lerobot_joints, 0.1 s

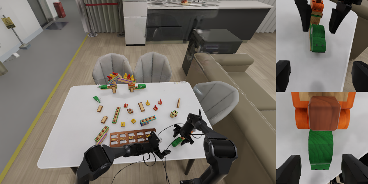R joints -6 101 -58 13 62 46, 273 -277 60, -13 22 -97, -86 -51 1, 50. L joints -55 113 -57 38 -27 -40, 227 -158 88, 22 -84 -49, -91 -37 21, 80. Camera -68 23 907, 69 -3 -72, -5 -100 0
{"right_j1.pos": -6.3, "right_j2.pos": 100.5, "right_j3.pos": -58.0, "right_j4.pos": 13.3, "right_j5.pos": 61.8, "right_j6.pos": 46.1, "right_grip.pos": 62, "left_j1.pos": -55.4, "left_j2.pos": 113.0, "left_j3.pos": -56.6, "left_j4.pos": 37.9, "left_j5.pos": -26.8, "left_j6.pos": -39.9, "left_grip.pos": 100}

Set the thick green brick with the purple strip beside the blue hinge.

{"right_j1.pos": -7.2, "right_j2.pos": 99.6, "right_j3.pos": -60.2, "right_j4.pos": 12.8, "right_j5.pos": 64.4, "right_j6.pos": 46.2, "right_grip.pos": 63, "left_j1.pos": -52.8, "left_j2.pos": 110.2, "left_j3.pos": -57.0, "left_j4.pos": 36.4, "left_j5.pos": -22.0, "left_j6.pos": -37.3, "left_grip.pos": 100}
